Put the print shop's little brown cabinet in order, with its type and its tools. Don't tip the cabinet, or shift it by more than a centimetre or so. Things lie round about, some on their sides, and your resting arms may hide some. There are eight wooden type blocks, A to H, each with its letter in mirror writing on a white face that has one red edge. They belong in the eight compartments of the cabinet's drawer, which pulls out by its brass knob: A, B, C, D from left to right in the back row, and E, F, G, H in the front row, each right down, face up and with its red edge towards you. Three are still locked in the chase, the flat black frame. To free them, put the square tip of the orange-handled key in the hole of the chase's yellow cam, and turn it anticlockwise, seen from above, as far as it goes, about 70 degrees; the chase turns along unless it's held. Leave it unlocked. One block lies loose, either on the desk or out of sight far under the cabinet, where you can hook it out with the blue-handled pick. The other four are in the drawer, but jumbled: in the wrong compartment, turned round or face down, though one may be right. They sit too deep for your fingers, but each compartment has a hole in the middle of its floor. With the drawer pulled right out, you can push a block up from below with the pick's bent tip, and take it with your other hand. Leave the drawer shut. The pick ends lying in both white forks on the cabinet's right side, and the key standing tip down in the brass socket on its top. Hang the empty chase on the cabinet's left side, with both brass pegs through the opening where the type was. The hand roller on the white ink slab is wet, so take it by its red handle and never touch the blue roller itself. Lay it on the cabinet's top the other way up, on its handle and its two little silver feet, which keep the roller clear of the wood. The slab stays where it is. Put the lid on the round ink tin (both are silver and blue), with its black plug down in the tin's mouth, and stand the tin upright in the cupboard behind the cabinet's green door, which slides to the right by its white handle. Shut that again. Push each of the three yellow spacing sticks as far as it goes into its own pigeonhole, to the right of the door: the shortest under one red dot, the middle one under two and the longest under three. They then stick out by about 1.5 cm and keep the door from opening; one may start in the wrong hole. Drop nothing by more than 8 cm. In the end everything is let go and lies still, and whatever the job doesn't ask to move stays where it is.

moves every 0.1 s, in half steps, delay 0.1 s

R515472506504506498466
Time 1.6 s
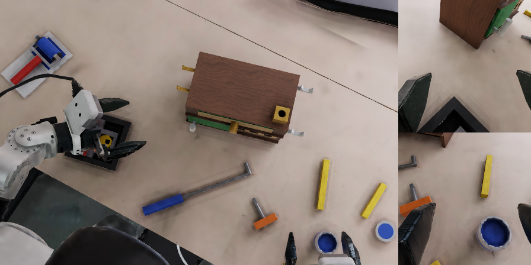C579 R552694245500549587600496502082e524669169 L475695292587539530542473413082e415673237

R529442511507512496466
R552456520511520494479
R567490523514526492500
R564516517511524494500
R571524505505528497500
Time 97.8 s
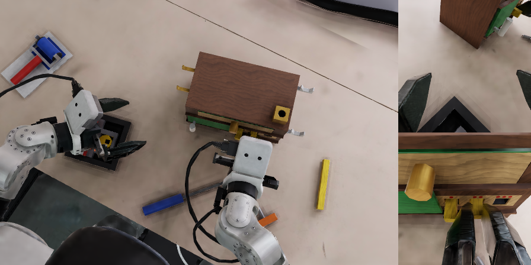C579 R526695286522550584597499475011e539675210 L474695292587539530542474413082e415673237

hold
R499500498
hold
R499500498500500500514
R499500498500500500506
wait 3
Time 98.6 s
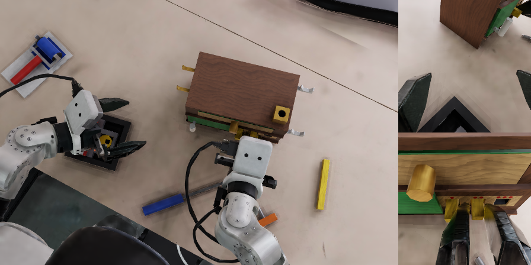C579 R526695287522550584597500475017e539675209 L474695292587539530542474413082e415673237

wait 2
R500500491
R498500483
R496496480
R493496479
R494494469
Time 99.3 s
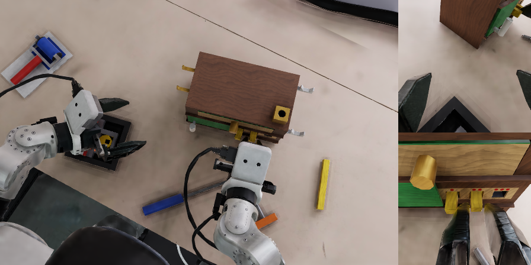C579 R525694284522550584597499475016e539675207 L474695292587539530542474413082e415673237

R496494459
R519496451506500506500
R539496447511502512500
R556494449515504515500
R559484458517502511500
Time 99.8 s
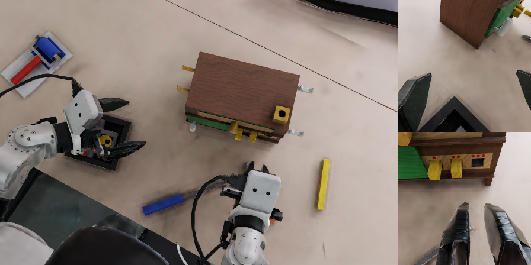C579 R529696272520551584597504474016e542672195 L474695292587539530542474413082e415673237

R563486461515500506500
R566488462513500502500
R569492460507498496500
R567494461502496492500
R562496464501494490500
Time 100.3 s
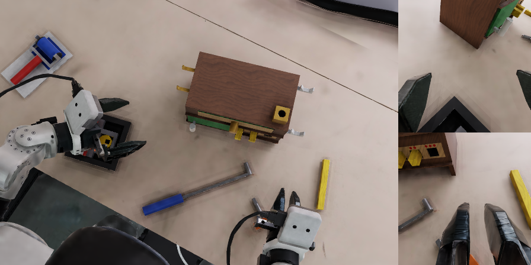C579 R542696262518547586597509475016e544661179 L474695292587539530542474413082e415673237

R549496473501496493500e497472474
R544504480499498494500
R539508488498498492500
R534516488495498491500
R531514490495498491500
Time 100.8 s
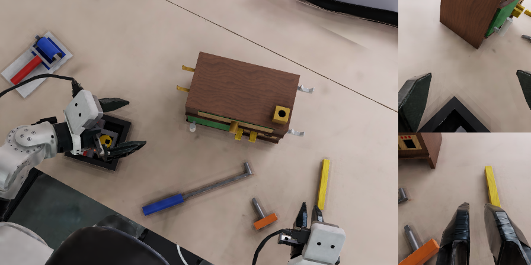C579 R550697257516547587598506479016e544655175 L474695292587539530542474413082e415673237

R526514490494498494500
R526512488494498494500
R525510491496498493500
R525508491496500493500
R523510492497500495500
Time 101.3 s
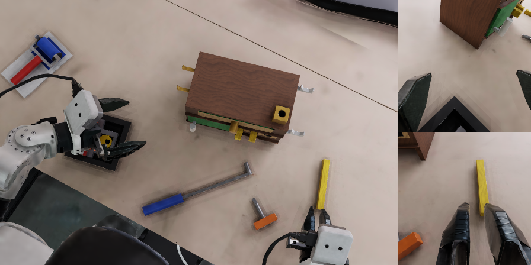C579 R554699255515549586598502481016e544654175 L474695292587539530542474413082e415673237

R517506493
R514502497
R510500497
R510502497
R510502497
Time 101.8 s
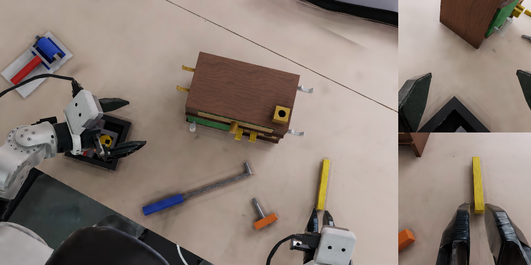C579 R555700255515549586598502482016e544654175 L474695292587539530542474413082e415673237

R510502497
R508500498
R505500497
hold
hold
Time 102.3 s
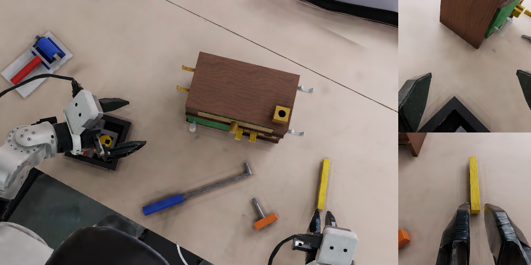C579 R556700254516549586598501481016e544654175 L474695292587539530542474413082e415673237

hold
hold
R500500500499500498515
R500500500499500498515
R500500500500500500509
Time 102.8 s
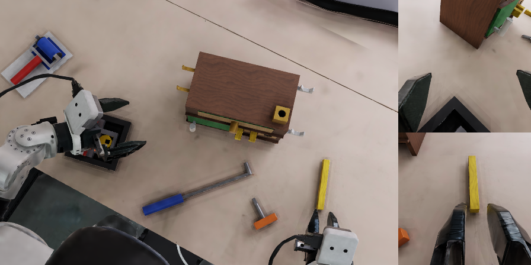C579 R556700254516550585598500482026e544654175 L474695292587539530542474413082e415673237

hold
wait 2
R500510509
R500518513500498500500
R501524515
R500520504
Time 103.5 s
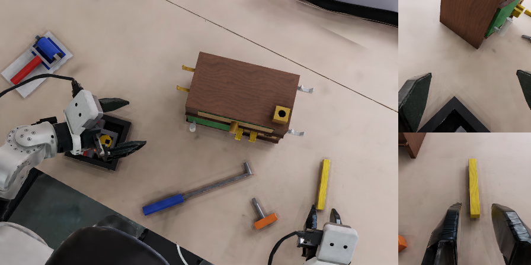C579 R556701256516549586598500482031e545656176 L474695292587539530542474413082e415673237

R500516504
R500516504
R500518509
R500518509
R500518509
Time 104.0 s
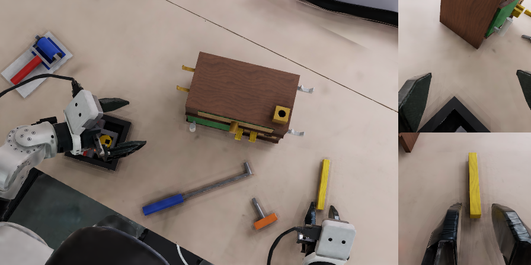C579 R557704258516549586598500482031e544659178 L474695292587539530542474413082e415673237

R498514505
R496508502
R496504502
R496502502
hold
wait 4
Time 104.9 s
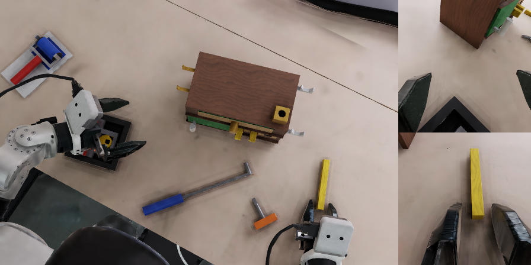C579 R557706258515550586598500482031e544661179 L474695292587539530542474413082e415673237

hold
R500500500502500499470
R500500500502500499470
R500500500500500500483
R500500500500500500491
R499500498500500500491
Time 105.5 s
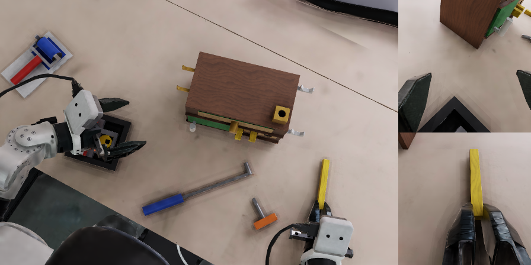C579 R557706259516549586598499482010e544661179 L474695292587539530542474413082e415673237

R500500500500500500491
R500488500
R499476498
R496462497
R494452501502502499491
R470450496504504491491
R446452489507508483491
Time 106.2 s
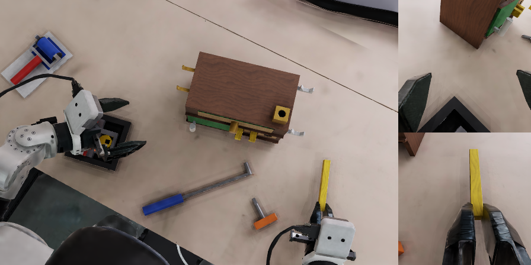C579 R556701258516550585598498482010e545657178 L474695292587539530542474413082e415673237

R433452486506508478491
R429460500505516477491
R425472509500526479491
R422492515497518495491
R426506511495504507491
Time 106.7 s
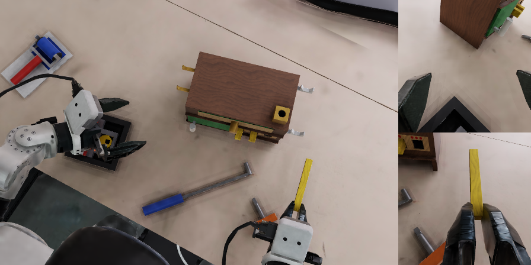C579 R542693258534544583594486469010e542661177 L474695292587539530542474413082e415673237

R439514506495496512491
R449510507498494513491
R459506513500492512491
R470504516500492512491
R476504518500492512491
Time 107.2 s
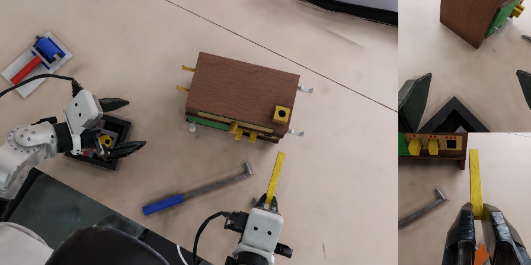C579 R532694261530547583595491471011e539669182 L474695292587539530542474413082e415673237

R478506514499494510491
R480504513500494509491
R480504513500494509491
R482504512499494507491
R481504511499494507491
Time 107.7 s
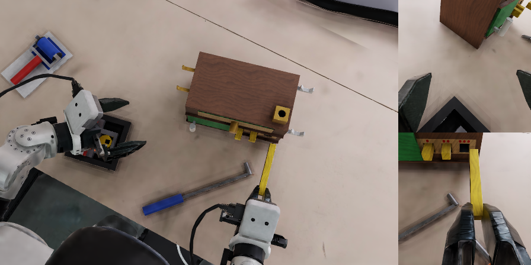C579 R529695264525548584596496474011e539671185 L474695292587539530542474413082e415673237

R485502506500496504491
R490502503e506498506
R492500502e507496505
R492498502
R493500499
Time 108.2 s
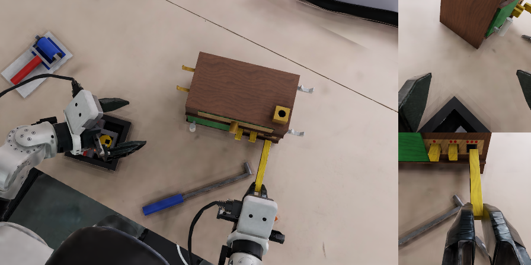C579 R528695265522549584597498476011e540671187 L474695292587539530542474413082e415673237

R494498501
R496498500
R496498500
hold
hold
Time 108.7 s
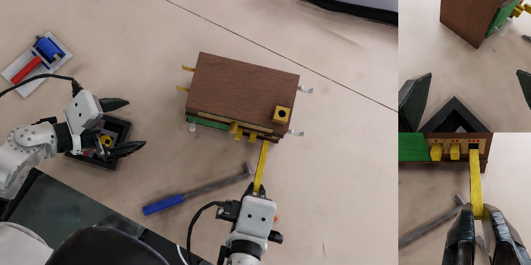C579 R527695265522549584597499476011e540671187 L474695292587539530542474413082e415673237

hold
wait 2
R503500505498500501491
R503498510
R505500509
R506504503
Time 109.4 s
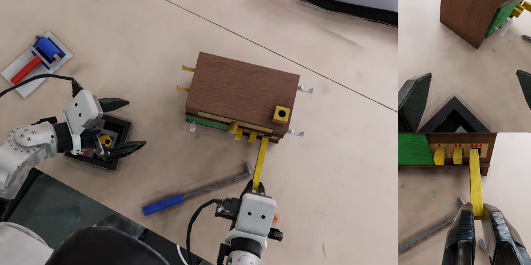C579 R527694266520549585597500477011e540671188 L474695292587539530542474413082e415673237

R505506502
R505504502
R504504503
R504504503
R505502502e510494506
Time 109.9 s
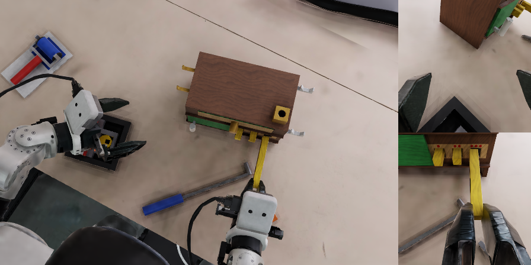C579 R527694267521549585597500477011e540671189 L474695292587539530542474413082e415673237

R505504502e510492506
R503504501
R501504502
R502500504
R502500504
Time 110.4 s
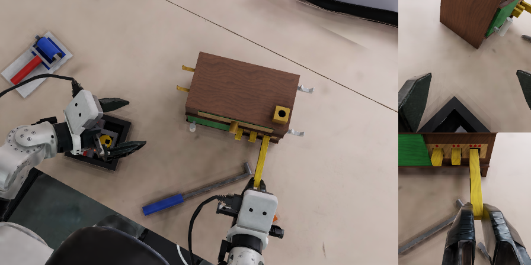C579 R527695267521549584597499476011e541671189 L474695292587539530542474413082e415673237

R502500504
R504500503
R502500504
R502500504
R503498505
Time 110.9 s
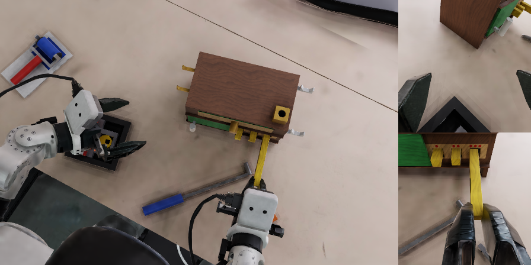C579 R527695268521550584597499476011e541671190 L474695292587539530542474413082e415673237

hold
R502500504
R502500504
R503498505
R501498506
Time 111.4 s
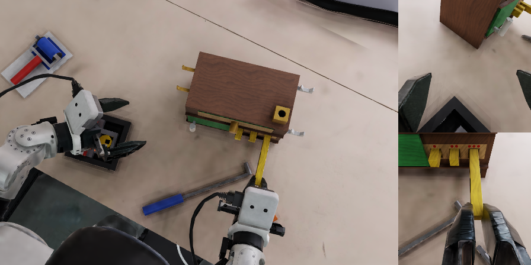C579 R528695268522550584597499476011e542671191 L474695292587539530542474413082e415673237

R501498511
R503498514e509496516
R503498514e510496515
R503500514
R504500516
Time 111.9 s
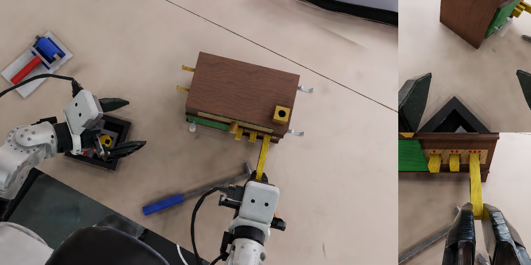C579 R528695270521550584597498476011e543671193 L474695292587539530542474413082e415673237

R503500514
R503498514
R503498514
R505498513
R506498515
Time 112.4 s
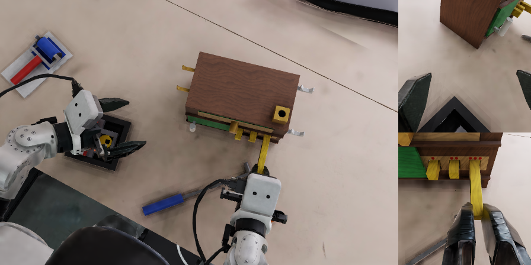C579 R529695273521550584597499476011e543671196 L474695292587539530542474413082e415673237

R505498518
R504498516
R505498513
R506498515
R506498515
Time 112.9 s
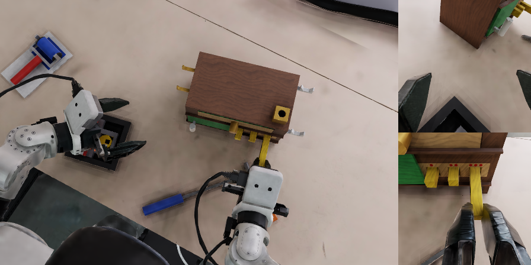C579 R530695276521550584597499476011e543672198 L474695292587539530542474413082e415673237

R504498516
R505498518
R504498516
R504498516
R504496516
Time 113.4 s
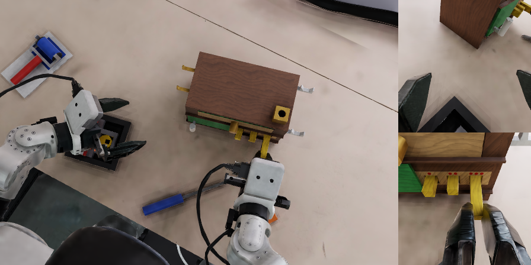C579 R530695279522550584597499476011e543672201 L474695292587539530542474413082e415673237

R506496515
R504498516
R505498518
R504496516
R506496515
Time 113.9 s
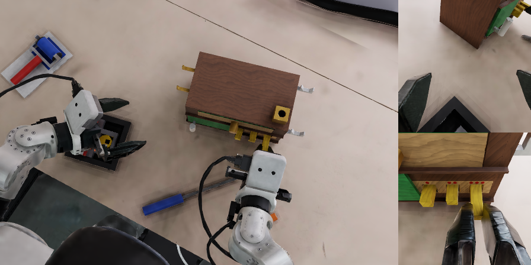C579 R531695282522550584597499476011e543672203 L474695292587539530542474413082e415673237

R505496518
R504498516
R505498513
R504496511
R504496511
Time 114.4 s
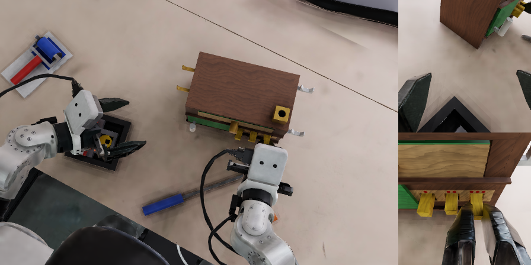C579 R531695284521550584597499476011e543672206 L474695292587539530542474413082e415673237

R503496510
R502498508
R503498505
R502496504
R502496504
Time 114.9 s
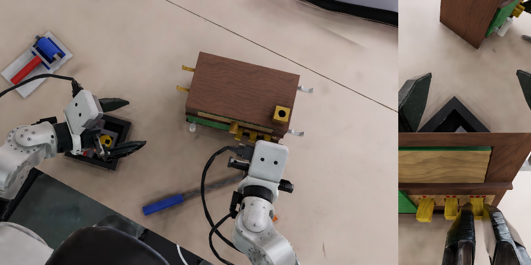C579 R532695285521550584597499476011e543672207 L474695292587539530542474413082e415673237

R502496504
R502498504
R501498502
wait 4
R501498502500498500514
R501498502500498500506
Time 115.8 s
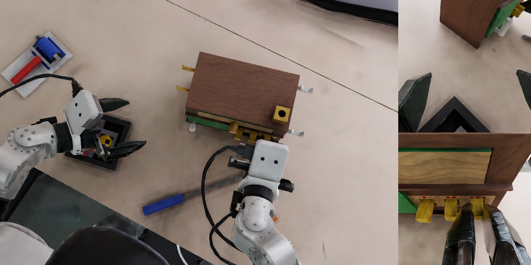C579 R532695285521550584597499476011e543672207 L474695292587539530542474413082e415673237

hold
hold
hold
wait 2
R500500491
R498498483
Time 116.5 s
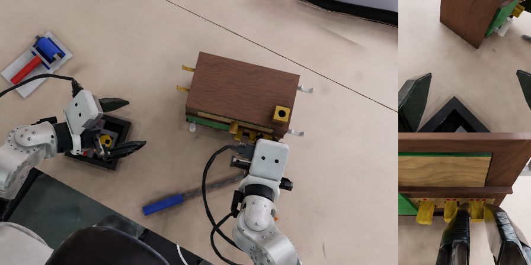C579 R532695286521550584597499477016e543672207 L474695292587539530542474413082e415673237

R493496479
R490494478
R489492472
R489492463500496500500
R489492463495482496500
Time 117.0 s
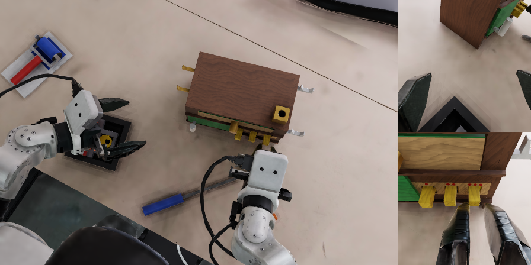C579 R531694281521550584597498477016e544671203 L474695292587539530542474413082e415673237

R490492469491468491500
R488496474489460488500
R488498479487458489500
R490500482487458489500
R493500483487458489500
